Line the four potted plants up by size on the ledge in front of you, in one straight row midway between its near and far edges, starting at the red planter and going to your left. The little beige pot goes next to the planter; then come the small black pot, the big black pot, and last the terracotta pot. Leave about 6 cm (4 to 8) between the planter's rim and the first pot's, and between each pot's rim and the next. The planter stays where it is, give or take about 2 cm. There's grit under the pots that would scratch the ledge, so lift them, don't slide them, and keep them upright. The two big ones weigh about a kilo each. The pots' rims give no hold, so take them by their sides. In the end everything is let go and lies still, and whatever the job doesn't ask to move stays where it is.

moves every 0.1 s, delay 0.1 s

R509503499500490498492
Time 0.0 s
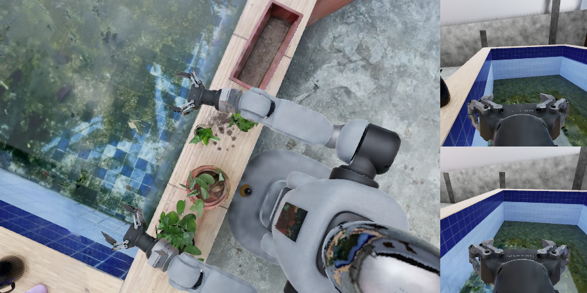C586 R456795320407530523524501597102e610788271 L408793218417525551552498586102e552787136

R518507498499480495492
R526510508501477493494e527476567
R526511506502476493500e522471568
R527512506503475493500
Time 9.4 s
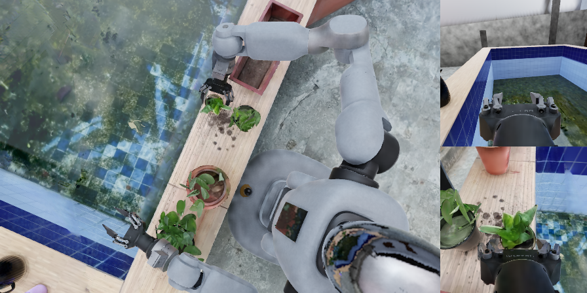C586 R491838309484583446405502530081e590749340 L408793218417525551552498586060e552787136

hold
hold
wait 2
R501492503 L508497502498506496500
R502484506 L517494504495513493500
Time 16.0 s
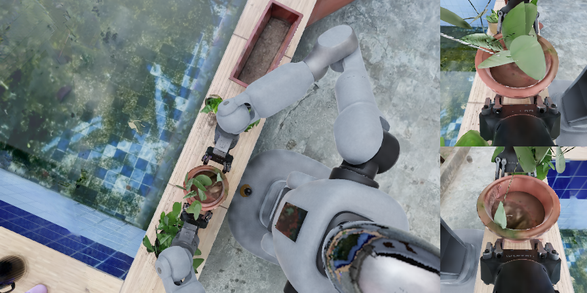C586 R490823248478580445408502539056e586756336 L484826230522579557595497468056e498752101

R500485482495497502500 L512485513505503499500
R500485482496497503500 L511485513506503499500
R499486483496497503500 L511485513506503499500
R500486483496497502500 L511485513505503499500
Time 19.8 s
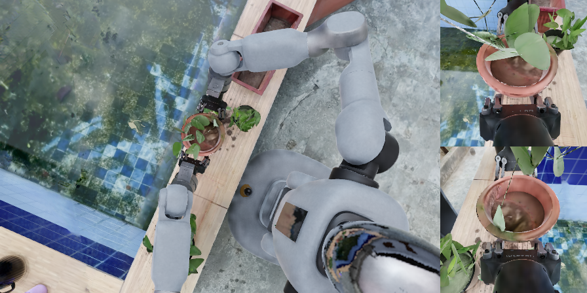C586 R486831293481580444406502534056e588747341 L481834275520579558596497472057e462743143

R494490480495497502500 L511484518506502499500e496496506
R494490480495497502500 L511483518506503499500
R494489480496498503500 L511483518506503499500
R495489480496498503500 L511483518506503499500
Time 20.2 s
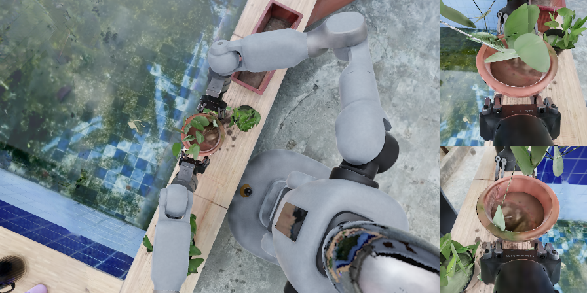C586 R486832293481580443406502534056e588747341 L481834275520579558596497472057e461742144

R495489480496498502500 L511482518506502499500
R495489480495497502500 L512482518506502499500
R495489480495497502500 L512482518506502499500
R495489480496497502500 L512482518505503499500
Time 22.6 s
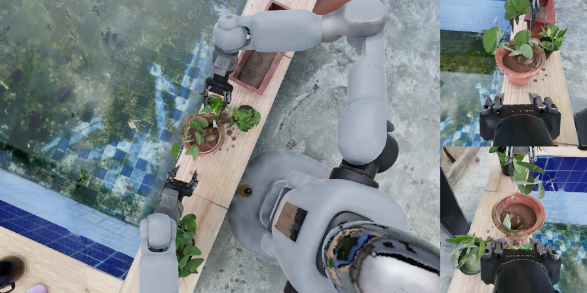C586 R490808302482578440406503533055e595735345 L471813255521577560596495473055e464724122

R491444481497498502500 L464462456504497500500
R485451467497499502500 L461465454504497501500
R483464450497498502500 L460469453504497501500
R482474444497498503500 L457473450504496500500
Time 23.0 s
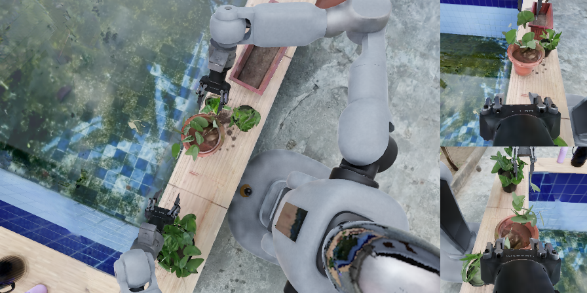C586 R487788295481576438406503533055e593732347 L458799236520574564597496476055e474714105

R483487439496498502500 L457478447504495500500
R485495437496498502500e475513497 L456481445504495501500
R488504436496498502500e475515495 L460488442504496501500
R491509438497498501500 L463493440504496500500
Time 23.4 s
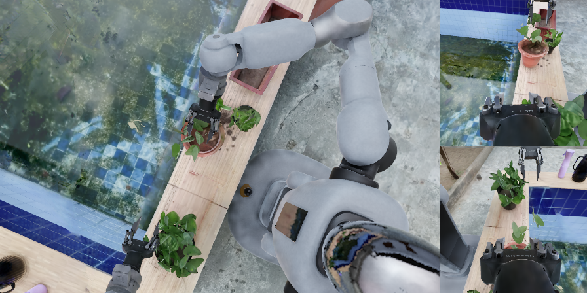C586 R479783272479572434405501532055e584738345 L443791214517570569598496480055e485709094

R492515438497498501500 L471503436504495500500
R492518438497499501500 L477510434504495500500
R494523440496499500500 L491520433503497499500
R494525441496498500500 L498526433503498499500
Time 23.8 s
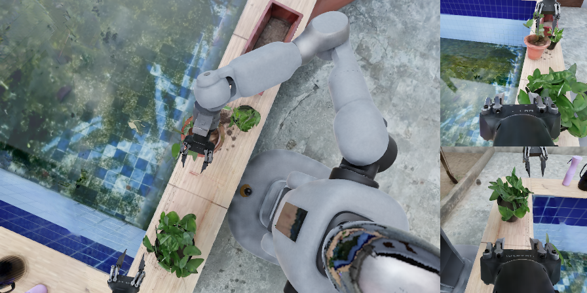C586 R474790248478570432405501532055e574748340 L433792190514565574599497483055e494707088

R494528447 L508529436502501499500
R493528452498500500500e477520481 L512529440501503499500
R494525460e481515484 L516524453500507500500
R496523467 L517521462498510500500
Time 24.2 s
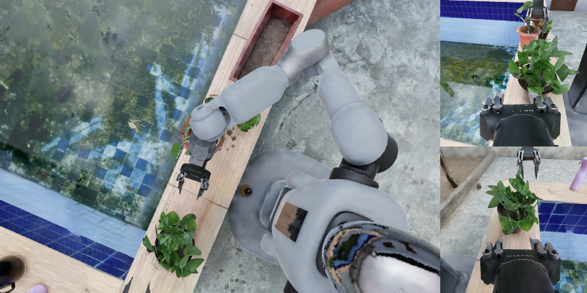C586 R471800228477567429405501531055e566758332 L437802166518563576598497479055e498706086

R495518476 L514518486498508500500
R497516482 L510518504499504500500
R498509491 L507510508
R499504497e497498500 L505503503
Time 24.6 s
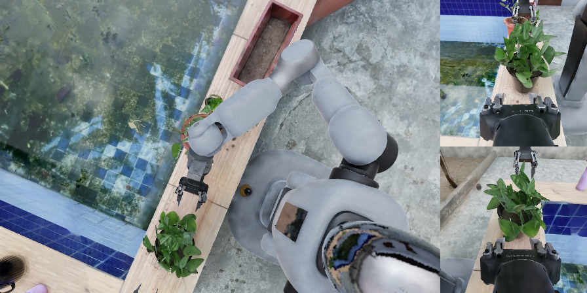C586 R470807219478567429405501531055e561762328 L442809161525564573596496471055e496707087

Re498496502
hold
hold
hold
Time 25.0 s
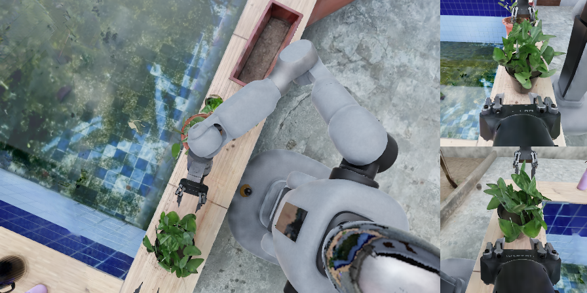C586 R469807219478567429405501531055e559762327 L443810161525564572595496470055e496707087

R496508496500498500500 L509507502500499500500
R492516490500497500500 L517514504499498501500
R488528481501497500500 L530524509499498500500
R487534475501496499500 L535528516499497500500
R489534470 L530531526
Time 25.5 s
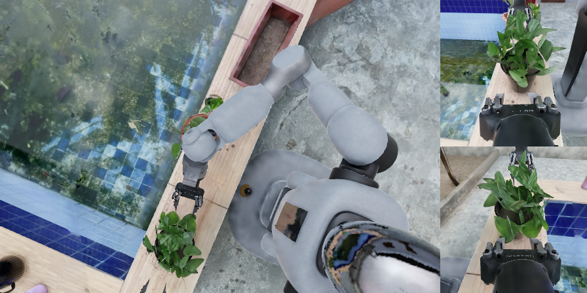C586 R466815214480567429404501527055e555764323 L449817164521566572597498474055e498707086

R490531470 L520531533
R494524474 L511524530
R497519480 L509518520
R498512487e492501493 L504512511
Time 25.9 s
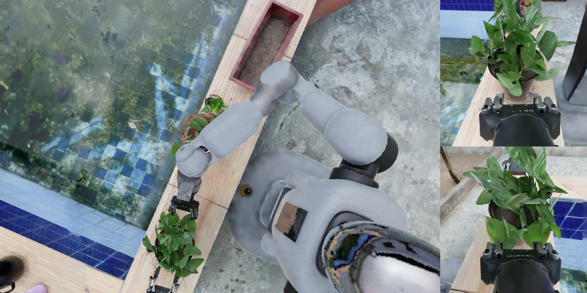C586 R462826203482568428403501526055e548768315 L456828174521566573597498475055e494709088

R499509491e493498497 L504509509
R499504496 L502505504
R499501498 L501502502
R500499498
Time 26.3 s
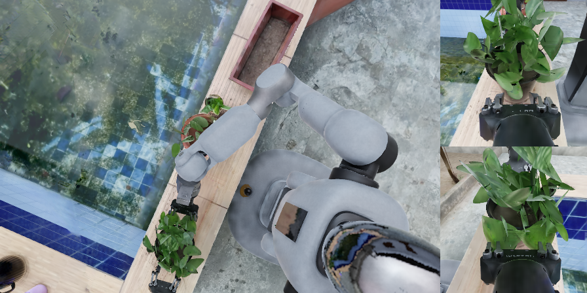C586 R462829201482568429403502526055e546769313 L457831177521566573597497474055e492710089

R500499498
R500499498
R500499498
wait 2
R500498496 L501499504
R499496491 L503499509
R499493485 L505496515
R499489483 L506493518
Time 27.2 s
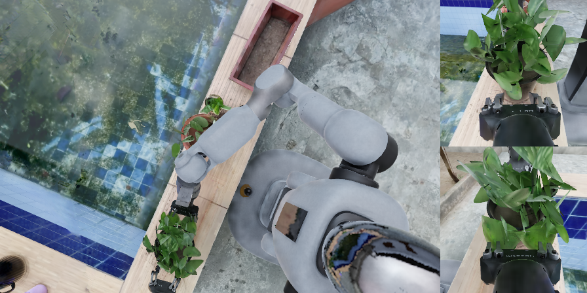C586 R462829200483569429403502526055e545769312 L456832177520567571597497476056e492710089

R500486484 L506489518503501500500
R501483486498499502500 L506487519504502500500
R501480486497499503500e493493504 L506483519504502500500
R500477486497498503500e491491505 L505480519505503500500
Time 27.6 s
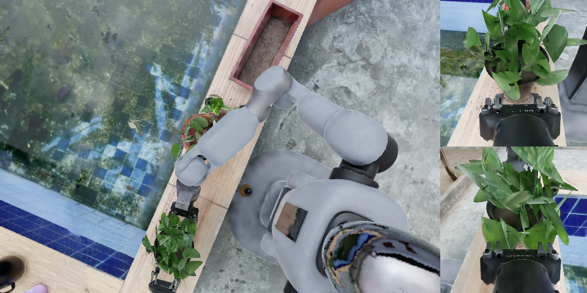C586 R462829199482570431404503528055e544769312 L456832176519569570597496477056e493710088

R500471488497497502500 L505474520505503500500
R500467489497498502500 L505469521505503500500
R500465489496499502500 L505466521505503500500
R500465488496499502500 L505466521506503500500
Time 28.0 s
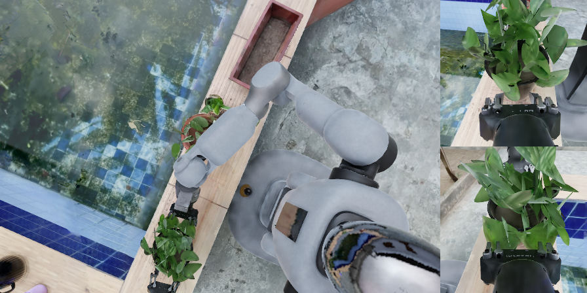C586 R462823199482570431404503527055e542766314 L456827176519570569597496477056e496708087

R499473489497498502500e492491504 L505474521506502500500
R499481489497498503500e493493503 L505482521505502500500
R501486491497498503500 L506486520505503500500
R501487490497498502500 L505486519505503501500
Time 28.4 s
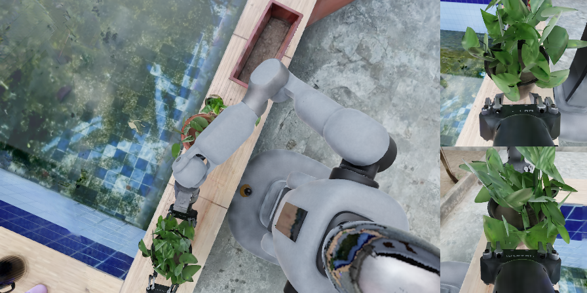C586 R461818198482570431404503527055e541763315 L456823176519569569597495478057e498706086

R501487490497498502500 L505486519505503501500
R501488490497498502500 L505487519505503501500
R501488489497498502500 L505487519505503500500
R501488489497498502500 L505487519505503500500
R501488489497498502500 L505487519505503500500
R501488489497499502500 L505487519505503500500
R501488489497499502500 L505487519505503500500
R501488490497498502500 L505487519505503500500
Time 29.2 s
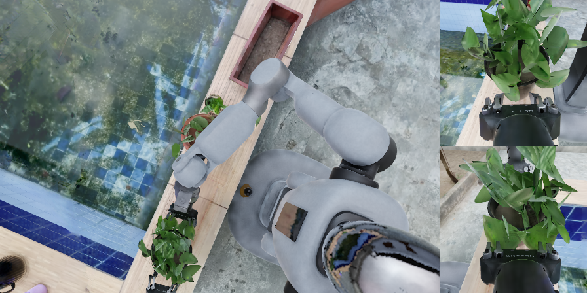C586 R462818199482570431404502527055e541763316 L456822176519569570597496478057e499706085

R501488490497498502500 L505487519505503501500
R501488490497498502500 L505487519505503501500
R506487499497502502500 L508485529505507500500
R511486508497506502500 L511482538505511500500
R516484517497509502500 L514480547505514500500
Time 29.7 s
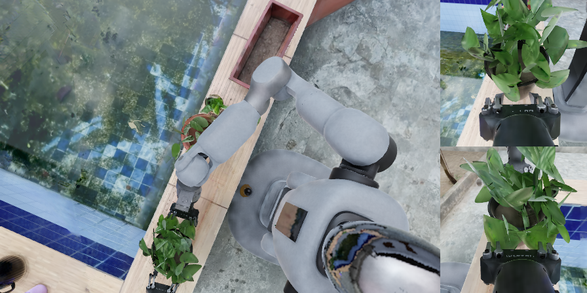C586 R462817199481570431404502529055e542763316 L457822177520569569597495476057e498706086

R518483520497511502500 L517478550505515500500
R513485512497508502500e523494518 L515481541505512500500
R513484512497507502500e521490519 L516481541505512500500
R514481517498509503500 L519481546505514499500
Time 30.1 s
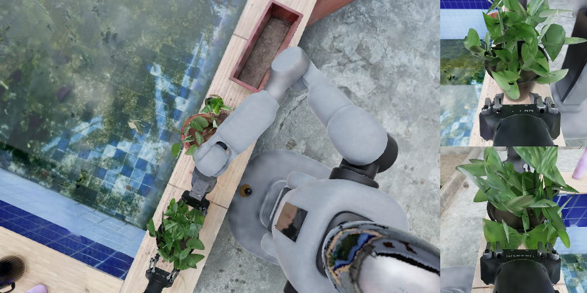C586 R469816210470570435410503544056e557764324 L460818189531569566592496461057e491710090

R512483514498508503500 L518482543505513499500
R512483513497508503500 L519484541504513499500
R514481517497510503500e529486518 L520485544504515499500
R510482514498508503500e519482518 L518486540504513499500
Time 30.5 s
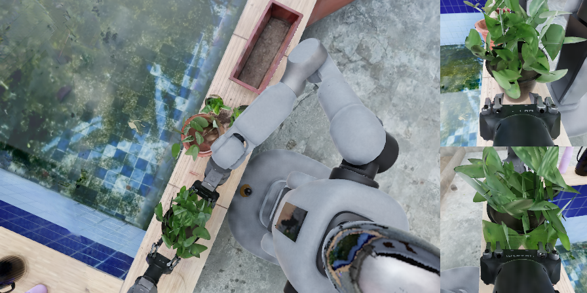C586 R476814220461570440417503556056e569762330 L463816200540569561586496448057e484713095

R509483514498507504500 L518488538504512499500
R510483518497509504500 L519490540503514499500e478517524
R508485515497508504500 L518490537503512499500e481517522
R505490514498507504500e519483511 L517496536504510498500
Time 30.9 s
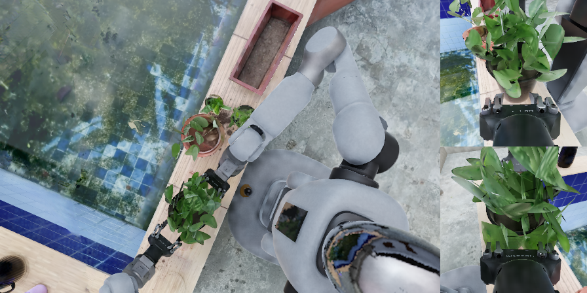C586 R482814230454571446426502567056e580755336 L467815212549569554577496436057e475718104

R505494516497508504500e518481512 L518503539503511498500
R504496516498507504500 L518503538503511498500
R500500508498505504500 L517506528503508498500
R497503502497502504500 L515510520503506498500
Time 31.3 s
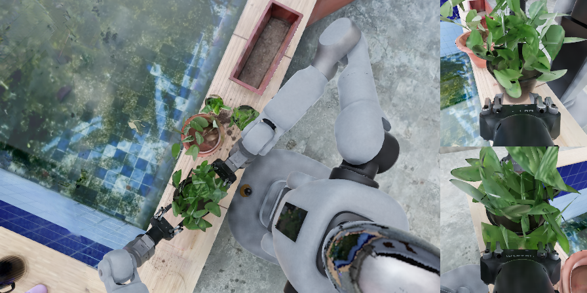C586 R486817239448571452433502575056e588750339 L470818223554568549570496428057e468723114

R496504501497501504500e499495503 L515512518503505498500
R495501500498501503500e497495503 L514509517503504498500
R494497498498500503500 L513504515503503498500
R492495495498500504500 L513502512503503498500
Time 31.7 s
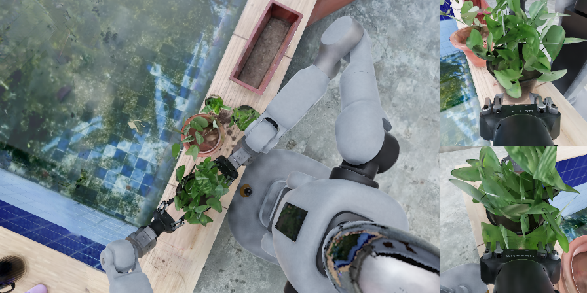C586 R488824242447571453435502576056e590749340 L471824226556568547567496426057e466727120

R491494494498500504500 L512501511503503498500
R491495493497500504500 L513502510503502498500
R490494492497499504500 L513502510503502498500
R491494492498499504500e491500501 L514502511503502497500
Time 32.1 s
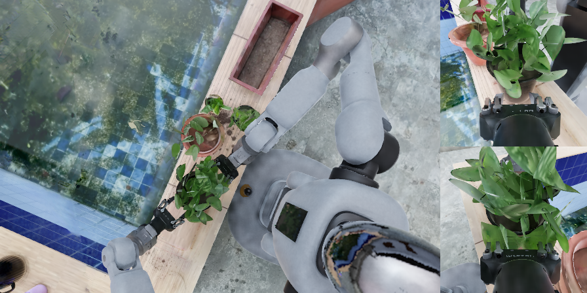C586 R488827243447571454436502577056e589749340 L471828227556568547567497426057e465728121

R490494492498499504500e490499501 L514501511503503498500
R489490491497499504500 L514498511503503498500
R490488491497499504500 L514494511503502498500
R492488492498500504500 L515493511503502497500
